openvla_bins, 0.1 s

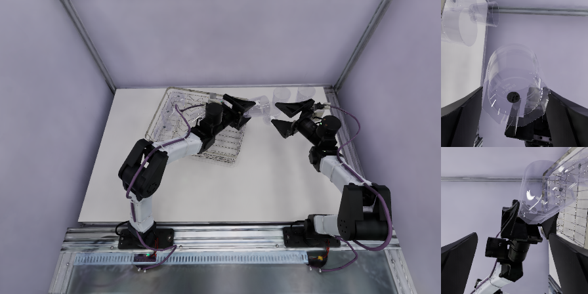R 204 -122 862, -59 -68 43, 2 51 86, 89. L 110 -142 928, 65 -56 51, 13 -58 -80, 69. Camera 948, -2 -51 -86

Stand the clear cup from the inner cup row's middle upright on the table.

128 128 128 128 128 128 255 128 129 130 126 127 128 147
